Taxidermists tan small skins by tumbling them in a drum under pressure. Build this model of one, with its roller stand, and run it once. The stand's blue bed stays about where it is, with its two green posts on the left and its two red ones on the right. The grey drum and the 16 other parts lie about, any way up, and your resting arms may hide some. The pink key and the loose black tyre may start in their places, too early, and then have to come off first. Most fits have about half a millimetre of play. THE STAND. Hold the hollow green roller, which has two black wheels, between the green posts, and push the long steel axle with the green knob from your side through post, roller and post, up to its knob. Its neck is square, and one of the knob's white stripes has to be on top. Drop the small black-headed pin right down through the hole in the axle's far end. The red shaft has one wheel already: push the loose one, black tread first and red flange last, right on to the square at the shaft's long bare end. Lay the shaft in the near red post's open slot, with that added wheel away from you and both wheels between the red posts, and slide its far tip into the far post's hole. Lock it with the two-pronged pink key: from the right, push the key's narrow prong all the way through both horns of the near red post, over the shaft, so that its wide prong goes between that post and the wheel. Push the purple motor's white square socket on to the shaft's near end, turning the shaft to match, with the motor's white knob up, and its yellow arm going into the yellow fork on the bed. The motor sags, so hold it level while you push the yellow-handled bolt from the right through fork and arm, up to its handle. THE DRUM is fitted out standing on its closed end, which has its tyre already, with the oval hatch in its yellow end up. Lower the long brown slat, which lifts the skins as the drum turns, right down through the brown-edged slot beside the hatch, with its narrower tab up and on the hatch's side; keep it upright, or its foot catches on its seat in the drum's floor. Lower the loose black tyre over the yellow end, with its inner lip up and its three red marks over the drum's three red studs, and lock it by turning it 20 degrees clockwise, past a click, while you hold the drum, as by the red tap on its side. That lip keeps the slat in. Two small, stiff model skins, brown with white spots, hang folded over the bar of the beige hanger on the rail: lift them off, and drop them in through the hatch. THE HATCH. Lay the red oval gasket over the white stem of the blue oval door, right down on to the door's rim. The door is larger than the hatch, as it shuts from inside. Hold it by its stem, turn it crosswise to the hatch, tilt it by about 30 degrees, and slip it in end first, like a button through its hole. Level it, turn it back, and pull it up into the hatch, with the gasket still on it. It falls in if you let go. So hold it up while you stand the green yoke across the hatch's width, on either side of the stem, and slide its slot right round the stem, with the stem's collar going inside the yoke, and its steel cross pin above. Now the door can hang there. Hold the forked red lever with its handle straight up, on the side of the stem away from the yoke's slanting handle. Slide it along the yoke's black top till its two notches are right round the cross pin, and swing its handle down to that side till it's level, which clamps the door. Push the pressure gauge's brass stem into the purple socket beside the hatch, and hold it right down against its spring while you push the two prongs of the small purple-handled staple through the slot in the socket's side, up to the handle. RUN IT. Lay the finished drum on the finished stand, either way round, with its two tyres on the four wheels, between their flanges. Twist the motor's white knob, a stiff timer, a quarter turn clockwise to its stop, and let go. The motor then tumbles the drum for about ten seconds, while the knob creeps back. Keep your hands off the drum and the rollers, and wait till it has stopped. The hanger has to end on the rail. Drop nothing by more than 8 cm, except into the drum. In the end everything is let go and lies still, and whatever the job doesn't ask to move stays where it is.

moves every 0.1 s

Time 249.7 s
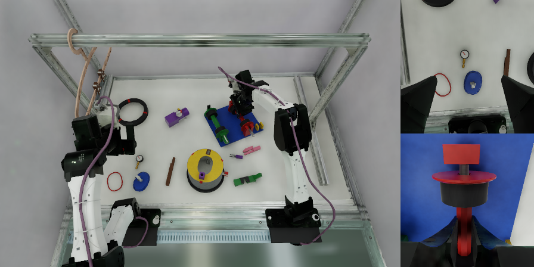C559 R538731418482593533592504539018 L425675354505567574600499494089

R507502484492499495490
R507503484493499496490
R507503484494499496490
R507503485494499496490
R507503485494499496490
R507503485494499496490
R507503485494499496490
R507503485494499496490
R507503485494499496490
R507503485494499496490
R507503485494499496490
R507503485494499496490
R507503485494499496490
R507503485494499496490
R507503485494499496490
R507503485494499496490
R507503485494499496490
R506507487494499497490
R504512488494499498490
R506511484494499498490
R508511480494499498490
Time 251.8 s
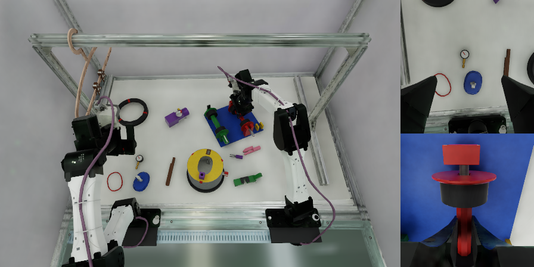C559 R538731418482593532592504539018 L425675354505567574600499494089

R509511476494499498490
R511511472494499497490
R510507473496499498490
R510502475497499498490
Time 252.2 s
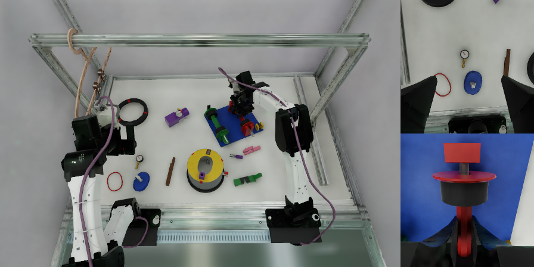C559 R538731418481591536592504539018 L425675354505567574600499494089

R509503477496499498490
R507503481494499497490
R506503484493499497490
R505503486493499497490
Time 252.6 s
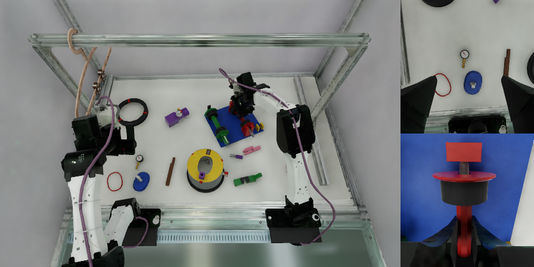C559 R539731418481591537592503539018 L425675354505567574600499494089

R505503486493499497490
R505503486493499497490
R505503486494499497490
R505503486494499497490
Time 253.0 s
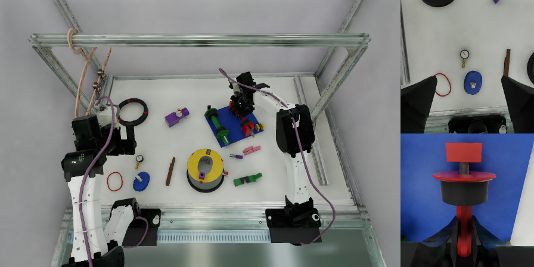C559 R539731418481591536592504539018 L425675354505567574600499494089

R505503486494499497490
R505502486494499497490
R505502486494499497490
R505503486494499497490
R505503486494499497490
R505503486494499497490
R505503486494499497490
R505502486494499497490
R505502486494499497490
R505503486494499497490
R505503486494499497490
R505503486494499497490
R505502486494499497490
R505502486494499497490
R504507487494499497490
R504511488494499498490
R506511484494499498490
R507511480494499498490
R509511476494499498490
R511511472494499498490
R510507473496499498490
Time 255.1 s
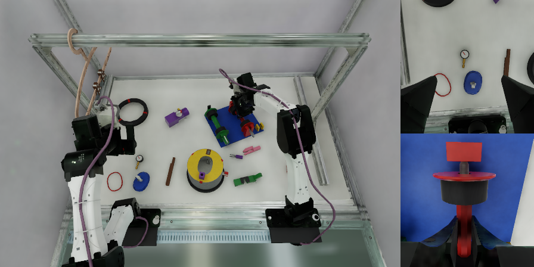C559 R539731418480590539592503540018 L425675354505567574600499494089

R510503474496499498490
R508503477494499498490
R508503480493500497490
R507504484493500497490
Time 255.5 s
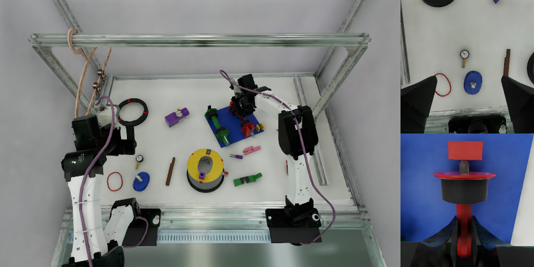C559 R539730417479589541592503540018 L425675354505567574600499494089

R506503486493500497490
R506503486493500497490
R506503486493500497490
R506503486493500497490
R506503486493500497490
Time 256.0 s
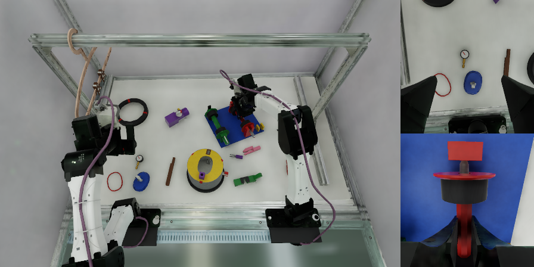C559 R539731417480589540592503540018 L425675354505567574600499494089

R506503486494500498490
R506503486494500498490
R506503486494500498490
R506503486494500498490
R506503486494500498490
R506503486494500498490
R506503486494500498490
R505503486494500498490
R505503486494500498490
R506503486494500498490
R506503486494500498490
R506503486494500498490
R506503486494500498490
R505503486494500498490
R505507487494500498490
R504511488494499497490
R506511484494499498490
R508511480494499498490
R509511476494499498490
R511511472494499498490
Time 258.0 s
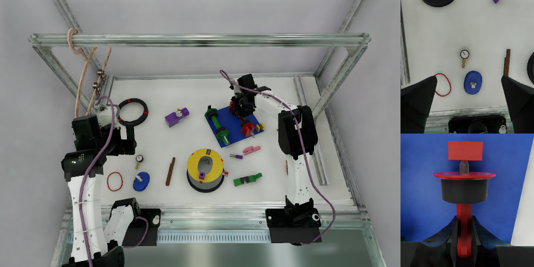C559 R539731417479589541592503540018 L425675354505567574600499494089

R510507473495500498490
R510503475495500498490
R509503477494500498490
R508504480493500498490
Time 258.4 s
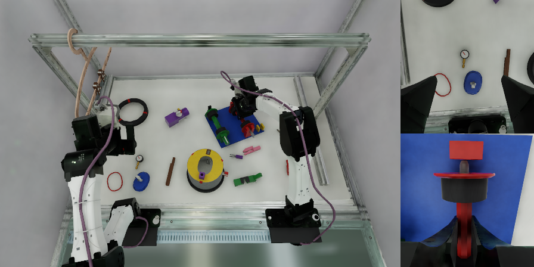C559 R539730417479587543592503540018 L425675354505567574600499494089

R507504483493500498490
R505504485493500498490
R506503485493500498490
R505503485493500498490
R506503485493500498490
R506503485493500498490
R506503485493500498490
R506503485493500498490
R505503485493500498490
R506503485493500498490
R505503485494500498490
R506503485494500498490
R506503485494500498490
R506503485494500498490
R506503485494500498490
R506503485494500498490
R506503485494500498490
R506503485494500498490
R506503485494500498490
R506503485494500498490
R505507487494500498490
R504511488494499497490
R506511484494499497490
R507511480494499498490
R509511476494499498490
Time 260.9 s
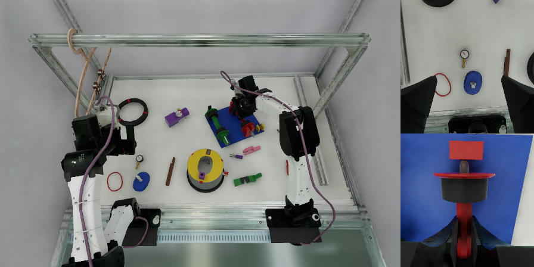C559 R539730417479588543592503540018 L425675354505567574600499494089

R511511472494500498490
R511507473495500498490
R511503475494501498490
R509504477493501498490
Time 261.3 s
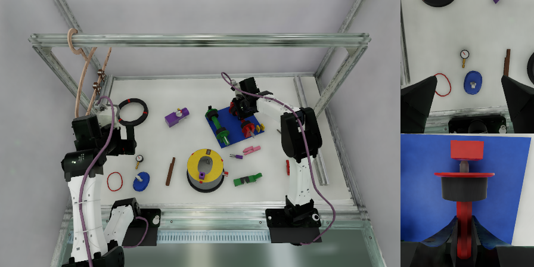C559 R539730416478586546592502540018 L425675354505567574600499494089

R508504480493501498490
R506504483493501498490
R506504485493501498490
R506504485493501498490
R506504485493501498490
R506504485493501498490
R506504485493501498490
R506504485493501498490
R506504485493501498490
R506504485493501498490
R506504485493501498490
R506504485493501498490
R506504485493501498490
R507504485493501498490
R507504485493501498490
R506503485493501498490
R506504485493501498490
R506504485493501498490
R506503485493501498490
R506503485493501498490
R506503485493501498490
R505508487494500498490
R504511488494499497490
R506511484494499498490
R508511480494500498490
R509511476495500498490
R511511471494499498490
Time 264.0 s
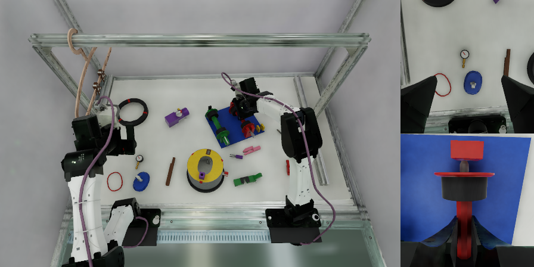C559 R539730416477585547592502540018 L425675354505567574600499494089

R511507473494500498490
R511502475493501498490
R509503478492501498490
R508503481492501498490
R506503483492501498490
R505503485492501498490
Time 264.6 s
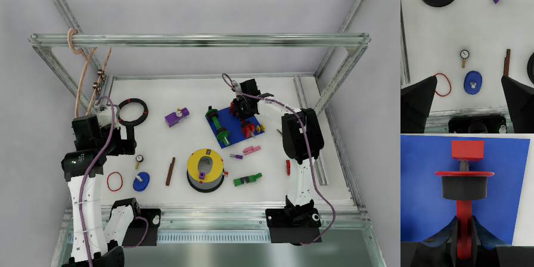C559 R539730416477585548592502540018 L425675354505567574600499494089

R505503485492501498490
R505503486493501498490
R505502486493501498490
R505502486494501498490
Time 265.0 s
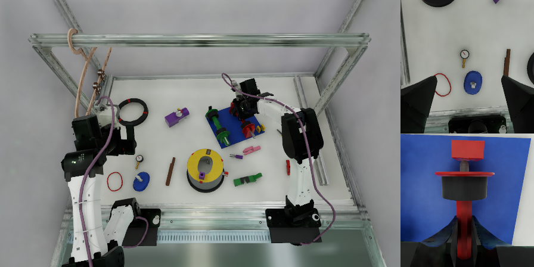C559 R539730416478585547592502540018 L425675354505567574600499494089

R506502486494501498490
R506502486494501498490
R507502486494501498490
R506502486494501498490
R506502486494501498490
R506502486494501498490
R507502486494501498490
R507502486494501498490
R506502486494501498490
R506502486494501498490
R506502486494501498490
R507502486494501498490
R506502486494501498490
R506502486494501499490
R505507487494500498490
R504511488494499497490
R505511484494499497490
R508511480494500498490
R509511476494500498490
R511511472494500498490
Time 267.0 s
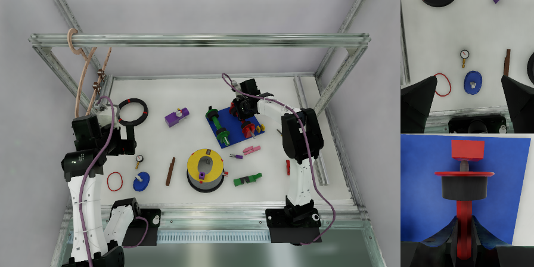C559 R539730416477585548592502540018 L425675354505567574600499494089

R511507473495501498490
R512502475494502499490
R510503478493502498490
R508503482492502498490
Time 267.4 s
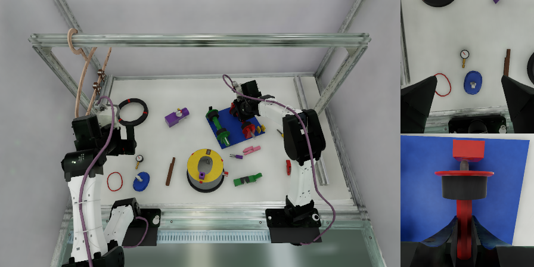C559 R540730415477584550592502540018 L425675354505567574600499494089

R505503484492501498490
R505503486492501498490
R505503487492501498490
R505503487493501499490
